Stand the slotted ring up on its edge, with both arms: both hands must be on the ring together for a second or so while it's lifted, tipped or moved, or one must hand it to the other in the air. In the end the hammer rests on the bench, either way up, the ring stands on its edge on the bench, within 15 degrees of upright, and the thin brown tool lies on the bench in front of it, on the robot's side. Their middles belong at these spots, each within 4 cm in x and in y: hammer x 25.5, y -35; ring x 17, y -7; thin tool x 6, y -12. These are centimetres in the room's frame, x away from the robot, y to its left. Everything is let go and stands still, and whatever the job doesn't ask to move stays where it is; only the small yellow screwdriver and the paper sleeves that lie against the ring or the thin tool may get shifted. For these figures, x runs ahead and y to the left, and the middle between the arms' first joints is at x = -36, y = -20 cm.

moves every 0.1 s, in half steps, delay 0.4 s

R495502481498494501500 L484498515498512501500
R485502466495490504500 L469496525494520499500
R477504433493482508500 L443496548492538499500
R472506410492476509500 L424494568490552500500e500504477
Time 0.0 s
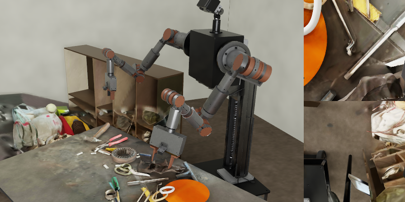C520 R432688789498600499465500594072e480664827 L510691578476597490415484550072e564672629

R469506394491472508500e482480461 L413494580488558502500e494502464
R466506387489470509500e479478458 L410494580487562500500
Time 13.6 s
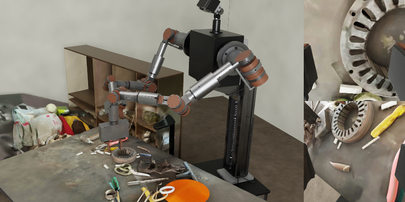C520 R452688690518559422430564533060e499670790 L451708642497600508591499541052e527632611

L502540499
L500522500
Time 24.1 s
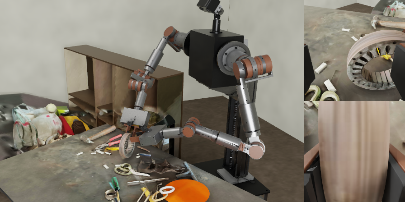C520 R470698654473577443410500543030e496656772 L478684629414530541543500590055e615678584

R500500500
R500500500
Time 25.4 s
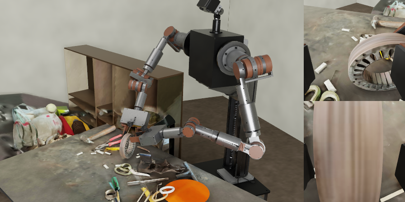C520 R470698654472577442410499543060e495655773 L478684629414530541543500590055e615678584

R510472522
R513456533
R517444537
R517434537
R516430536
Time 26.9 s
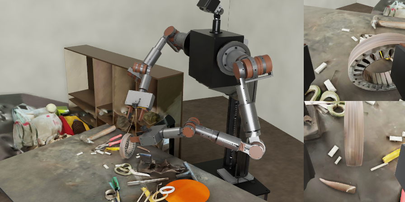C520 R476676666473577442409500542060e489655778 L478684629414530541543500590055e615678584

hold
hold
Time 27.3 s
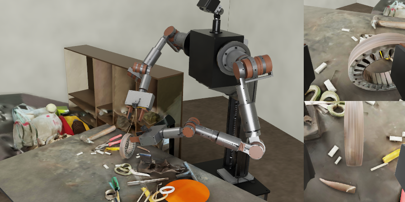C520 R476676666473576442409500542060e489655778 L478684629414530541543500590055e615678584

hold
hold
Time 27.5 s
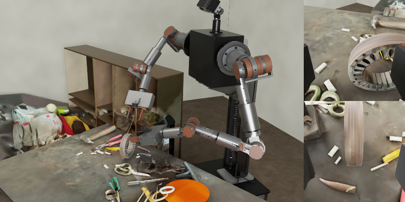C520 R476676666473576442409500542060e489655778 L478684629414530541543500590055e615678584

done
